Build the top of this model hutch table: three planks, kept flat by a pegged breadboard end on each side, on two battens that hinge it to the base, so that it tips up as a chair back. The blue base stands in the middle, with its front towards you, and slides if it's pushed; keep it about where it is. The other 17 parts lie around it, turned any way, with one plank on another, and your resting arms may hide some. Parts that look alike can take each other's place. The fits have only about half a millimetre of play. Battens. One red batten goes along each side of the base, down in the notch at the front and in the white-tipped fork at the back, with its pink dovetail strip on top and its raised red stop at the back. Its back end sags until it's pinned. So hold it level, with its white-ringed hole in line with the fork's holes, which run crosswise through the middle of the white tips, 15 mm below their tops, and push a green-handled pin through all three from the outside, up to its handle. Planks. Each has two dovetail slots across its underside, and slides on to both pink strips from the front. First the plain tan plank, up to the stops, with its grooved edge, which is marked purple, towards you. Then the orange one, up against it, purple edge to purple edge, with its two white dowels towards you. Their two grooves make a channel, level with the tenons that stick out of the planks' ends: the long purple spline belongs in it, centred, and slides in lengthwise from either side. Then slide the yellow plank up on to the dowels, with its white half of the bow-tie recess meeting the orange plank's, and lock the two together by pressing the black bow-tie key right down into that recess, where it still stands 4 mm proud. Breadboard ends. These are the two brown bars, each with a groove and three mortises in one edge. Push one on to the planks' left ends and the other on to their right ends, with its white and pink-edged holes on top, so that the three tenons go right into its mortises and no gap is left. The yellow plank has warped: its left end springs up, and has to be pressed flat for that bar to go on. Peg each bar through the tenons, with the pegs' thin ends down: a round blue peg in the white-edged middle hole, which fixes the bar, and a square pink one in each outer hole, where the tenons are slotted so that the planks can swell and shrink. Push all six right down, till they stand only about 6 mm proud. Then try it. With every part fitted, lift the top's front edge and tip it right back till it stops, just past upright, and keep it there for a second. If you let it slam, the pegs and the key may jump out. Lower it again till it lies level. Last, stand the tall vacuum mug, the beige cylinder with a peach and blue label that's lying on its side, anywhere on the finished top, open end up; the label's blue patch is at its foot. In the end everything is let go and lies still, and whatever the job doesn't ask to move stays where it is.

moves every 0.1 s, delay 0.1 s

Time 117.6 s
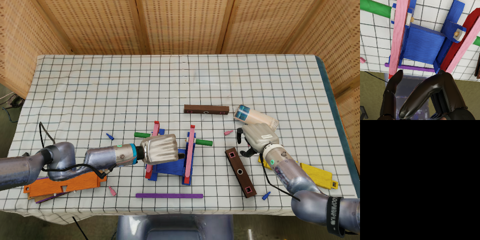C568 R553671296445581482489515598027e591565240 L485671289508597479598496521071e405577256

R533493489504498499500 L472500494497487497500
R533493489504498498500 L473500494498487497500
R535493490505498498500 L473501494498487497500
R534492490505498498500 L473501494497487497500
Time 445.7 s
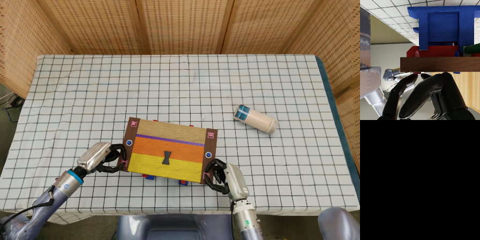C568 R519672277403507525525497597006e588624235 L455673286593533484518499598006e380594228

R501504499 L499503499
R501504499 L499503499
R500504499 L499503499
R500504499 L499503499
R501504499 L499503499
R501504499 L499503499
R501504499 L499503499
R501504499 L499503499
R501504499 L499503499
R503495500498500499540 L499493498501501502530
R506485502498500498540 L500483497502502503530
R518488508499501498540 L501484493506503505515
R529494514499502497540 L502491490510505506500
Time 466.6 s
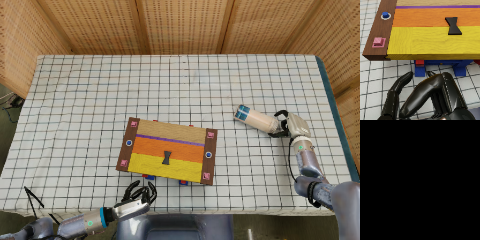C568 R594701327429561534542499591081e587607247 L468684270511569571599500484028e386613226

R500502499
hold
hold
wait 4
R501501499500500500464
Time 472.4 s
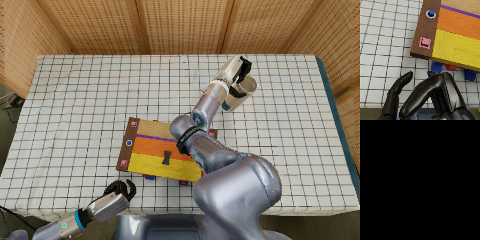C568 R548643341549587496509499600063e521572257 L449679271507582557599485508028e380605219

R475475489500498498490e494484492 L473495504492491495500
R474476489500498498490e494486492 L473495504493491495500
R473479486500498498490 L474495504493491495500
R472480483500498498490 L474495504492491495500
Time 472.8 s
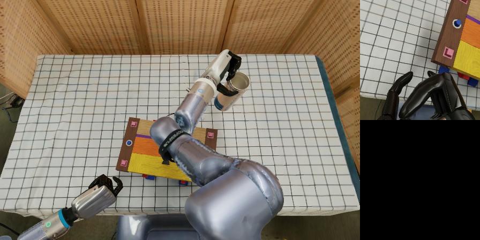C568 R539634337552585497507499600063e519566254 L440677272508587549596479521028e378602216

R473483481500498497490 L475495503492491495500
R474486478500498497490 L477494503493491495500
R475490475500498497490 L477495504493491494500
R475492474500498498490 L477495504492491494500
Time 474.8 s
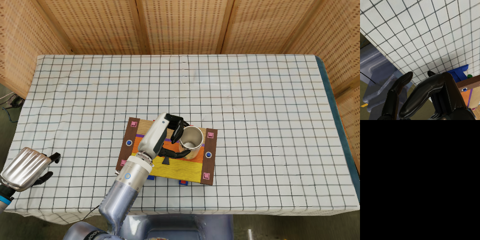C568 R504635293562579502498499600062e495568233 L399665280537593501538484591029e377571214

L491496503494494497500
L492496502492492495500
L490495504493492496500
L494497503496496498500
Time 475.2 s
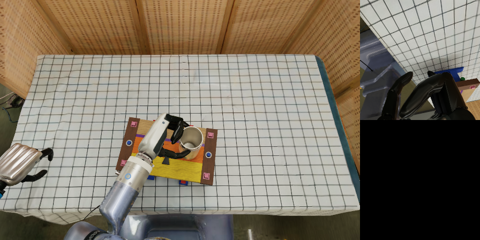C568 R504635293562579502498499600062e495569233 L396663281542591497529490595029e379566215

L495498502496497499500
L495498502495495497500
L494497503495494497500
L494497503495494497500
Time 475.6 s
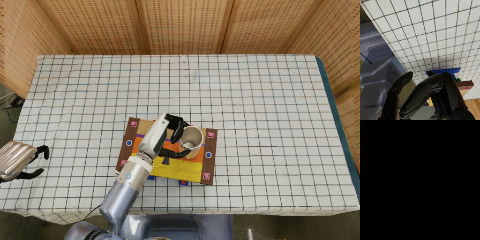C568 R504635294562579502498499600062e495569233 L394662282546589494522495597029e380562216

L495497502496496498500
L497499501
hold
hold
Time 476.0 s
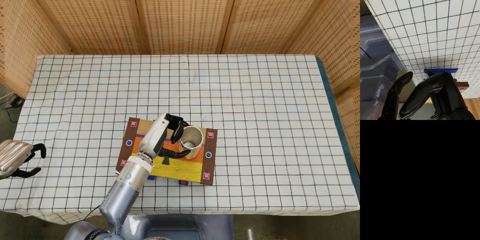C568 R504635294562579502498499600062e495569233 L393661283548587492518499598029e381560217

hold
R500501500
R499503500
R499502500
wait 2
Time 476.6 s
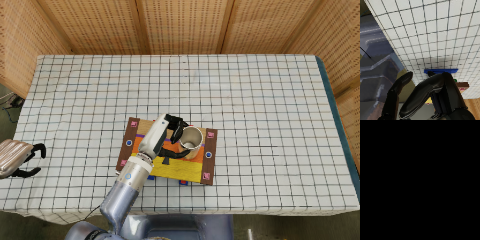C568 R504636294562579502498499600062e494569233 L392661283548587492518499598029e381560217

hold
R500500501499500500530
R500500500499500499530
R499500500500500500515
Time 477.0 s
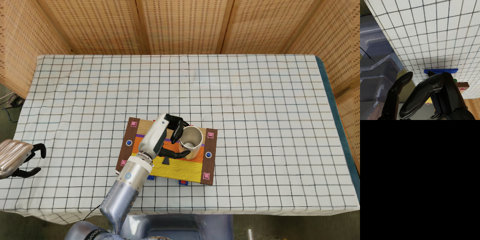C568 R504635294562578502498499600078e494569233 L392661283548587492518499598029e381560217

R500501499500500500505
hold
hold
hold
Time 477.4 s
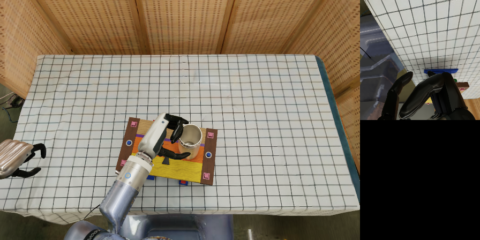C568 R504635294562578502498499600079e494570233 L392661283548587492518499598029e381560217

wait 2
R493500499
R486500499
R488500500
R489501500
R489500499
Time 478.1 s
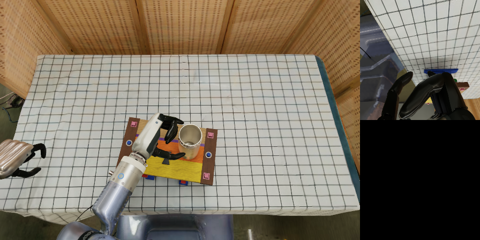C568 R500635294563578502498499600079e493572231 L392661283548587492518499598029e381560217

R488501499
R493501499
R494501500
R493500500
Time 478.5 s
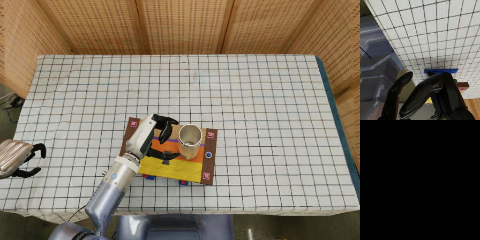C568 R497635294563578502498499600079e491574230 L392661283548587492518499598029e381560217

R492500499
R492501499
R493501499
R496501499
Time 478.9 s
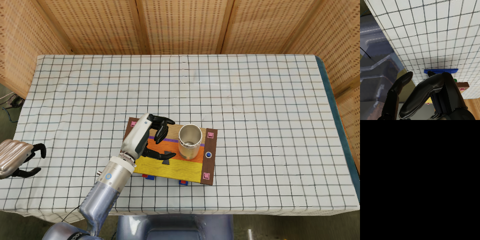C568 R494635294563578502498499600079e491576229 L392661283548587492518499598029e381560217

hold
hold
hold
R492485500
R484469500
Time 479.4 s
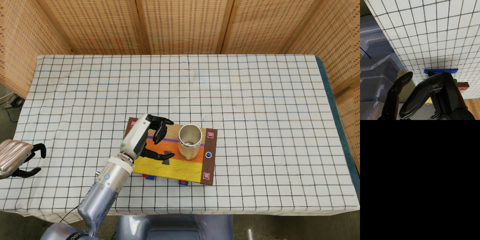C568 R493634293564577501498500600080e490576228 L392661283548587492518499598029e381560217

R480461501
R481463501
R488478500
R495493500
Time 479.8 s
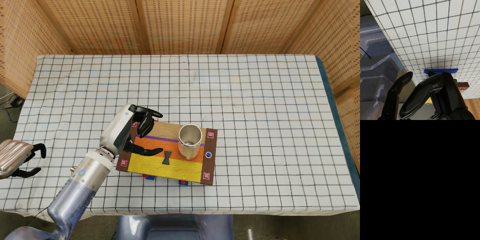C568 R487621293563578502498499600080e490573226 L392661283548587492518499598029e381560217

hold
hold
hold
hold
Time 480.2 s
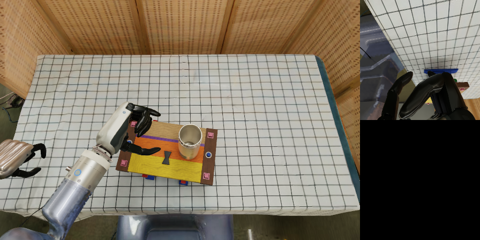C568 R486620293562578502498499600080e490573226 L392661283548587492518499598029e381560217

hold
hold
hold
hold
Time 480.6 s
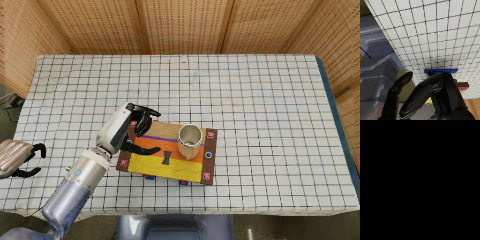C568 R486620293562578502498499600080e490573226 L392661283548587492518499598029e381560217

hold
hold
hold
hold
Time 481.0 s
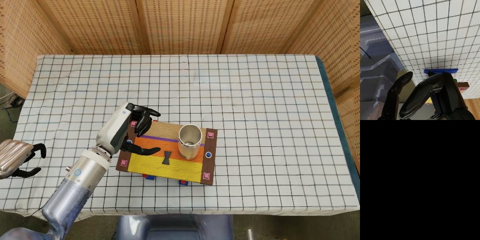C568 R486620293562578502498499600080e490573226 L392661283548587492518499598029e381560217

done
